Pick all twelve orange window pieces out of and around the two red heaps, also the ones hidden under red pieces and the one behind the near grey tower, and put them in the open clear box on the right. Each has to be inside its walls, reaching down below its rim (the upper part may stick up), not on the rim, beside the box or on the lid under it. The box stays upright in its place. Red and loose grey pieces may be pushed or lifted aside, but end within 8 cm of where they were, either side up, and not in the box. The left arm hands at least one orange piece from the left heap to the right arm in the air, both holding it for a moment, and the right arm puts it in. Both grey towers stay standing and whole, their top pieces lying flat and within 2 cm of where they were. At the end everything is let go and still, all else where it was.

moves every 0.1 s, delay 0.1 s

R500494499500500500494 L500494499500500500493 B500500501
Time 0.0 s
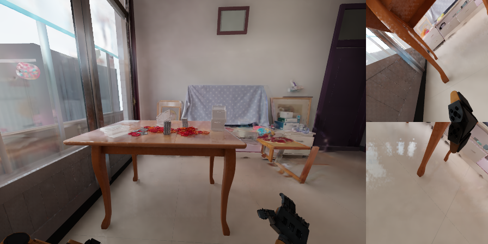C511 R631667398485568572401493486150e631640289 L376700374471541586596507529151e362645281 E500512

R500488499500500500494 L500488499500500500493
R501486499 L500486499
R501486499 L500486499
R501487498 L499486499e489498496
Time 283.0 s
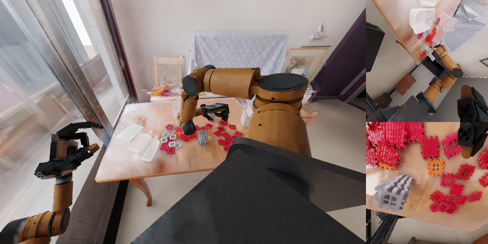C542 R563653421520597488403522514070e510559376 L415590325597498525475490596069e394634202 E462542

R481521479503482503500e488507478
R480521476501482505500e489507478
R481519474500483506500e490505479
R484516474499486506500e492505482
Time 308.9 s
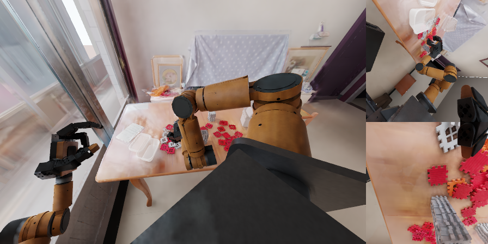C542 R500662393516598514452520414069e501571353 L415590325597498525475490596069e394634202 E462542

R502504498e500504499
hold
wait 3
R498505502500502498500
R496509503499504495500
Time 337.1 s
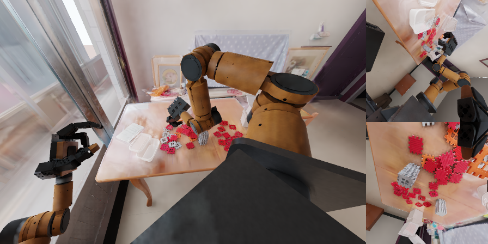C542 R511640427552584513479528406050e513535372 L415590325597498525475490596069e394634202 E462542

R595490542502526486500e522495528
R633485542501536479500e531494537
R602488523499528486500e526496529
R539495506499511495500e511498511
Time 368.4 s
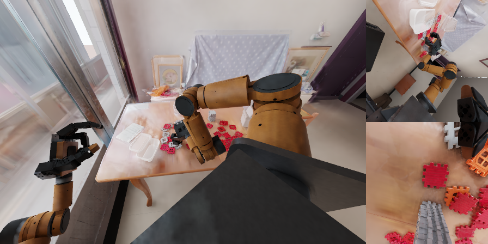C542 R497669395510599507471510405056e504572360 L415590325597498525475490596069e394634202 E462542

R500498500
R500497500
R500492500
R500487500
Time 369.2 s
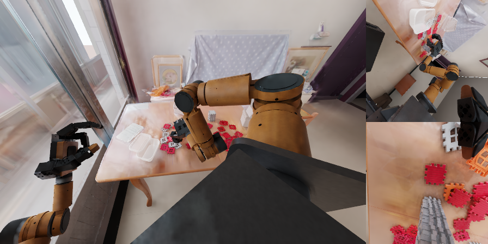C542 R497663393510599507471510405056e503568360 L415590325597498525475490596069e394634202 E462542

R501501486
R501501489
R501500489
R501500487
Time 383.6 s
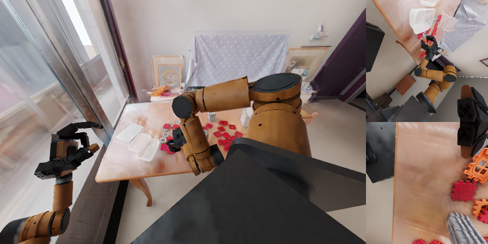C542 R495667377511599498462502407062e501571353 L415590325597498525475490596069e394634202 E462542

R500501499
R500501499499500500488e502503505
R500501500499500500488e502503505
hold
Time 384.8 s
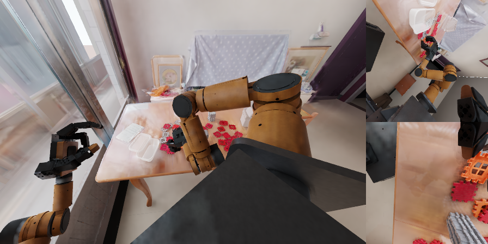C542 R495666377511599497462502407051e501570355 L415590325597498525475490596069e394634202 E462542

R496487504
R496487504
R496487504
R496487504
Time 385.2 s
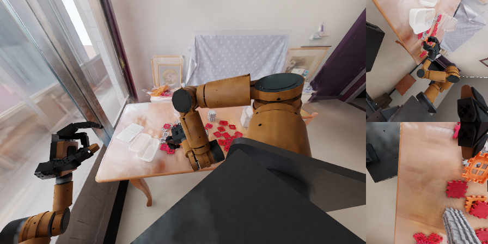C542 R494661379511599497462502407051e501565357 L415590325597498525475490596069e394634202 E462542

R496487504
R498491503
R498491503
R496488504
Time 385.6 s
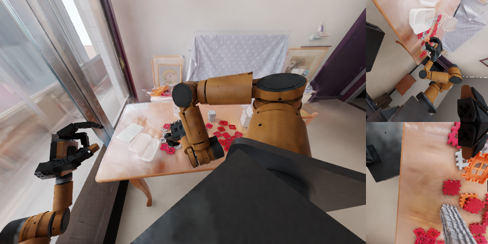C542 R493656380511599497462502407051e501559358 L415590325597498525475490596069e394634202 E462542

R496487504
R496487504
R496487504
R496487505e501484498
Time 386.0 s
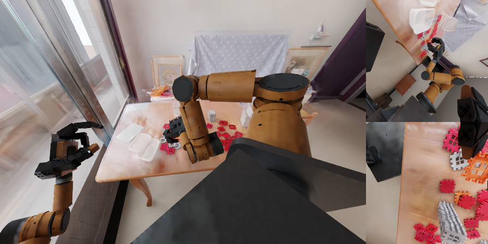C542 R491651382511599497462502407051e502554359 L415590325597498525475490596069e394634202 E462542

R496487505e501483497
R497490503
R499490501
R500488500
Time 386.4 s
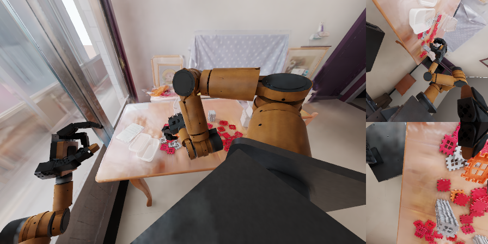C542 R490646383511599497462502407051e503548359 L415590325597498525475490596069e394634202 E462542

R499488500
R499494500
hold
hold
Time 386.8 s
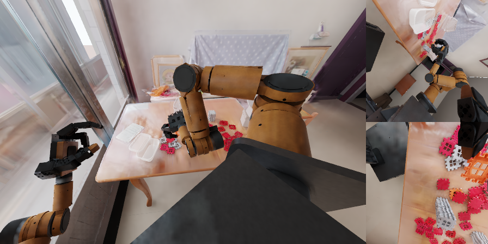C542 R490643383511599497462502407051e503545360 L415590325597498525475490596069e394634202 E462542

hold
R505499507501501499500e500500501
R518497527504506496500e503496505
R537494551507513491500e506491510
R556487571509519488500e510486515
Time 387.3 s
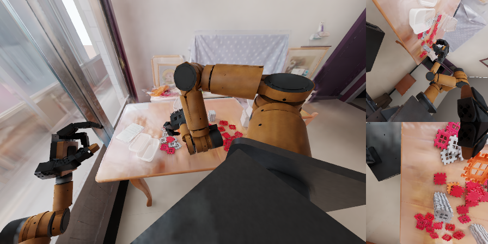C542 R499642395519598501454510412051e505542363 L415590325597498525475490596069e394634202 E462542

R576477582510525488500e515481520
R595468584510531488500e519478523
R610462576508537490500e524476526
R620459561506541494500e529474528
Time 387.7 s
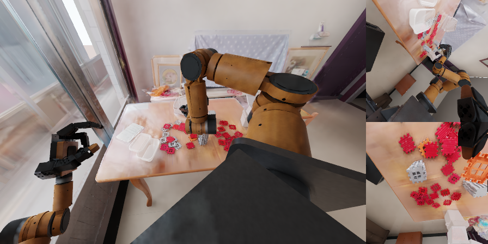C542 R540629429538593500423531444051e514533372 L415590325597498525475490596069e394634202 E462542

R624461543504542499500e534474528
R621467524502542505500e539474528
R612476507501541510500e542476527
R599487496501538514500e544480525
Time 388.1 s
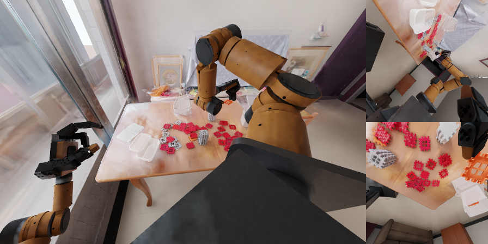C542 R592616439526594479404527502051e529523383 L415590325597498525475490596069e394634202 E462542

R585496490502534517500e545483523
R572502488503529518500e545486519
R558507489504524518500e542490516
R547509491505519516500e537494513
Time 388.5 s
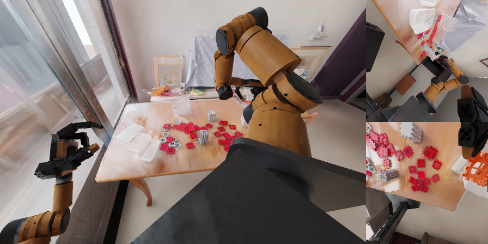C542 R624617434490597478411501545051e547517391 L415590325597498525475490596069e394634202 E462542

R536508494505514512500e531496510
R525506496503510509500e523498507
R514504497502505506500e514499504
R505501500e505499501
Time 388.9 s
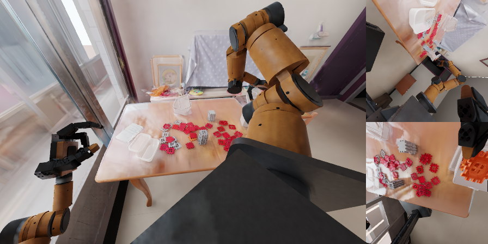C542 R635619432474595486419486557051e557515394 L415590325597498525475490596069e394634202 E462542

hold
hold
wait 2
R500507500
R500513500
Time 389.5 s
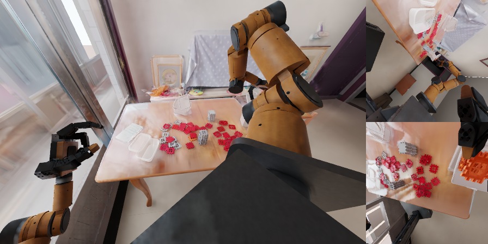C542 R635621432473595487419485557051e558516395 L415590325597498525475490596069e394634202 E462542

R501510500
R501507500
R500507500
R500505500
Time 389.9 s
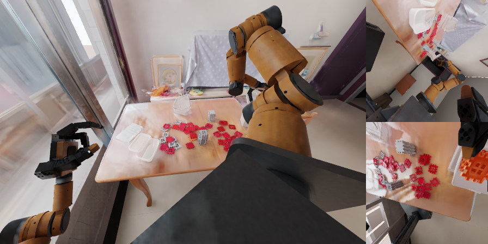C542 R635624432473595487419485557051e557518396 L415590325597498525475490596069e394634202 E462542

R500503500
R500501500500500500519
R500500500500500500519
R500500500500500500506
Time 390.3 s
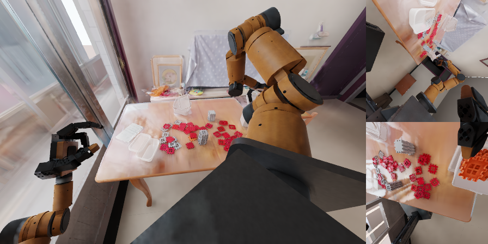C542 R635625432473595487419485557070e557519397 L415590325597498525475490596069e394634202 E462542

hold
hold
hold
R500497500
R500494500
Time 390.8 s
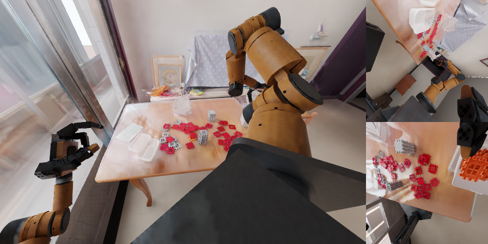C542 R635624432473595486419486557070e557518396 L415590325597498525475490596069e394634202 E462542

R500491500
R500488500
R499486501
R499486501
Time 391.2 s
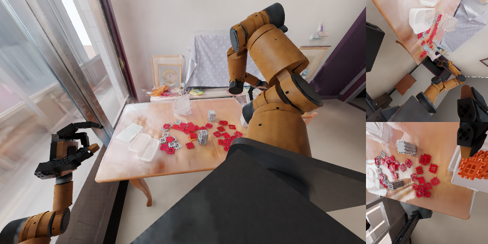C542 R635619432473595486419486557069e558515394 L415590325597498525475490596069e394634202 E462542

R500487501
R500487500
R500486500
R499487501
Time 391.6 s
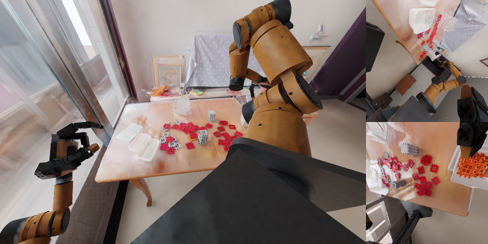C542 R635613432473595486419486557069e559511392 L415590325597498525475490596069e394634202 E462542

R499494501
hold
hold
hold
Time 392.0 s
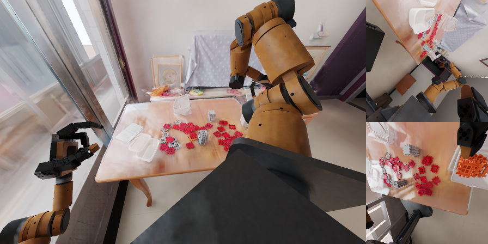C542 R635612432473595486419486557069e558510390 L415590325597498525475490596069e394634202 E462542

R497497503500499498500e495501500
R486491511498494493500e484503497
R470485522497486488500e469507493
R453482530496479483500e454512488
R434485533494474479500e444520484
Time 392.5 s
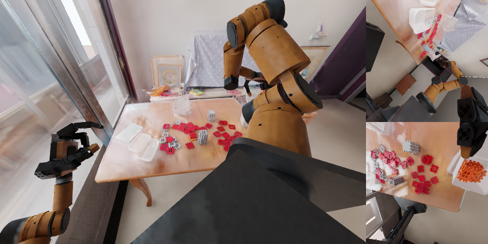C542 R623605441494598479409503541070e546514387 L415590325597498525475490596069e394634202 E462542

R414495532493469476500e439529480
R396511524493465475500e437538475
R382531509492461476500e440546469
R375551489491459479500e445551464
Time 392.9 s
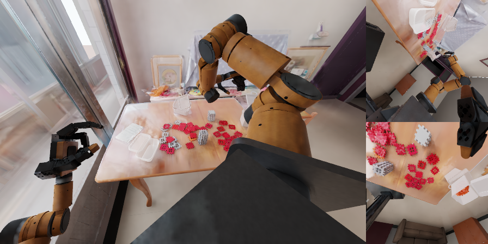C542 R579609452541589479409539489069e522529377 L415590325597498525475490596069e394634202 E462542

R377569465489460483500e454554461
R387580442487462488500e463554460
R403582425487466492500e472550461
R422574416487471496500e481545464
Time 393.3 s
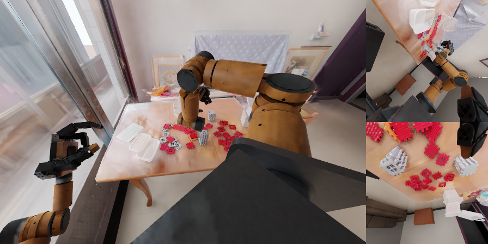C542 R530640430564577497440548437069e505549362 L415590325597498525475490596069e394634202 E462542

R443562419487477499500e488535469
R462545434490484500500e493525476
R480525459494491500500e496515486
R494509484497497500500e499505495
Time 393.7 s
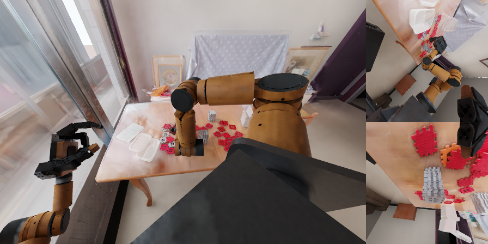C542 R512660403565576502458538417069e500561351 L415590325597498525475490596069e394634202 E462542

R499502497
hold
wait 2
R500505499
R500509498
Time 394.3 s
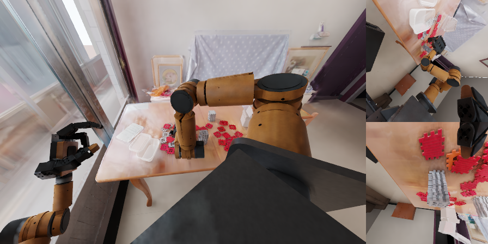C542 R511661402565576502458537417069e500562351 L415590325597498525475490596069e394634202 E462542

R501508498
R501505499e503510513
R505503502e504508518
R513502505
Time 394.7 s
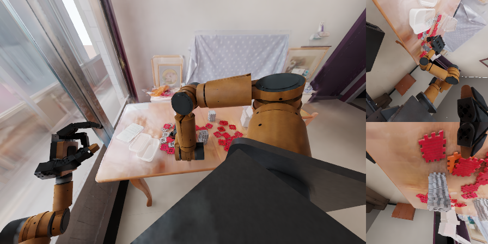C542 R512663402565576502459537417069e501565353 L415590325597498525475490596069e394634202 E462542

R508500503
R507500503
R511500504e504504513
R508500503e504504513
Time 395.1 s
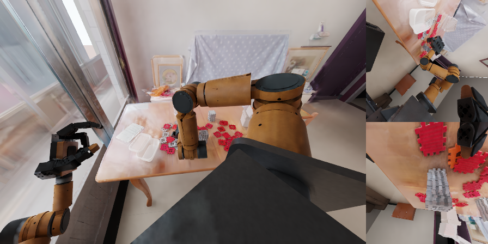C542 R516663404564576502459537417069e502566357 L415590325597498525475490596069e394634202 E462542

R509501503
R511500505
R508500503
R507500503
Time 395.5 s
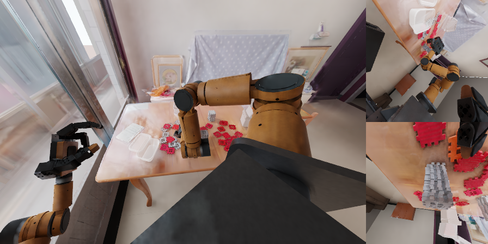C542 R520663405565576501458537417069e503566361 L415590325597498525475490596069e394634202 E462542

R510500504
R512500505e504504510
R511500505e504504510
R507497502
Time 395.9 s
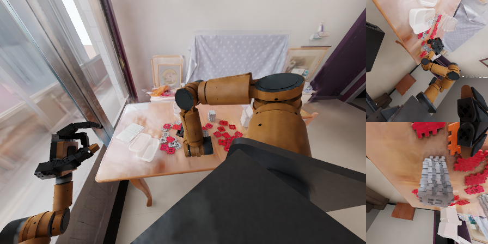C542 R525663407565576501458537417069e504566363 L415590325597498525475490596069e394634202 E462542

R502493500
R496491499
R491491498
R489491498
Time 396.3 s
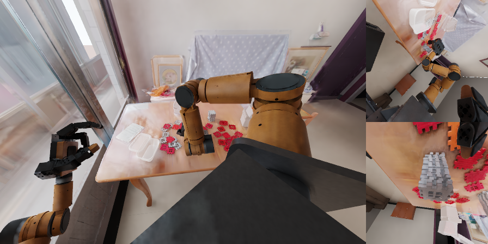C542 R523660407565576501459537417069e504563363 L415590325597498525475490596069e394634202 E462542

R489491498
R489491497
R489491497
R491493498
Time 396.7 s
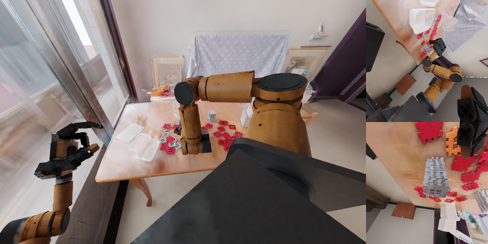C542 R519656405565576501459537417069e503560362 L415590325597498525475490596069e394634202 E462542

R491493498
R490492497
R490491497
R490491498
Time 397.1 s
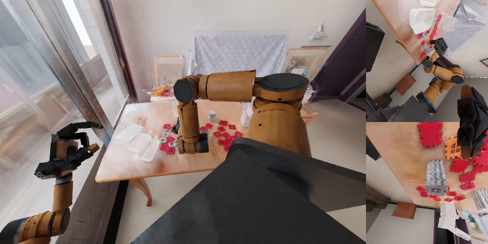C542 R515652404565576501459537417069e503557362 L415590325597498525475490596069e394634202 E462542

R489491498e501496503
R489491497e501496503
R492493498
R495491499
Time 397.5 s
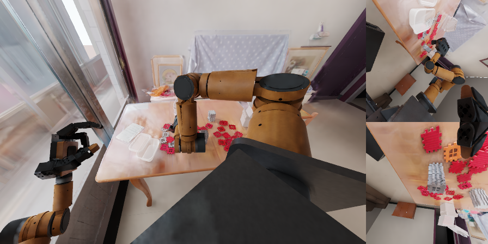C542 R511649404565576502459537417069e503553362 L415590325597498525475490596069e394634202 E462542

R499488500
R500488500
R500494500
hold
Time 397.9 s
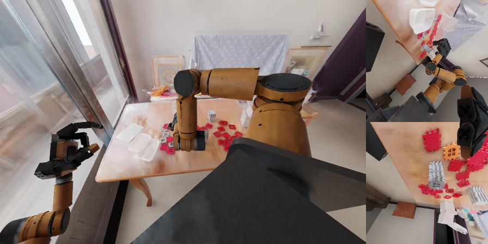C542 R511645403565576502459537417069e503550362 L415590325597498525475490596069e394634202 E462542

hold
hold
R501502500501497500500
R502505500501495501500
R504508499500493502500
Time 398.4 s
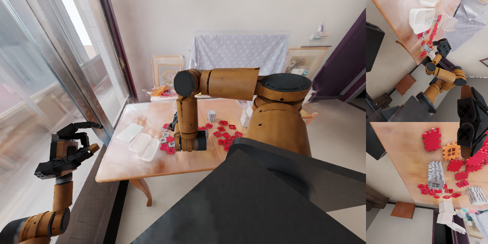C542 R511646403564577505461537416069e503551362 L415590325597498525475490596069e394634202 E462542

R506510499501491502500
R507512499501490502500
R507513498501489502500
R506510499501491501500
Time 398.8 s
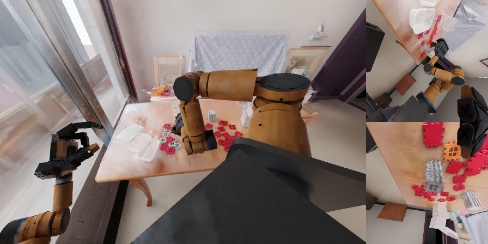C542 R513650403558580515473537411069e503556360 L415590325597498525475490596069e394634202 E462542

R506510499500492501500
R506512499500491502500
R507512499501491502500
R506512499501493501500e503523502
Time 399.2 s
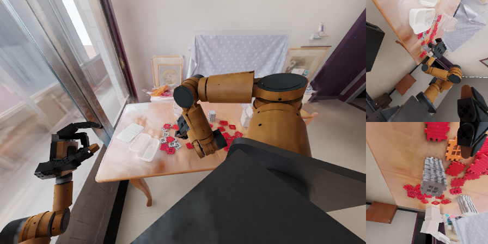C542 R515655403553582523483537409070e503564359 L415590325597498525475490596069e394634202 E462542

R505513499501494501500e503522503
R505514500500494501500
R503509499500497500500
R501509500
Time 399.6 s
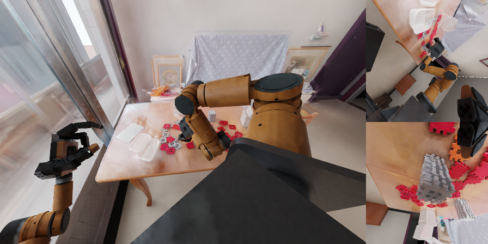C542 R517660402550582527489537408070e504571359 L415590325597498525475490596069e394634202 E462542

R500513500
R500509499
R500505499
R500506500
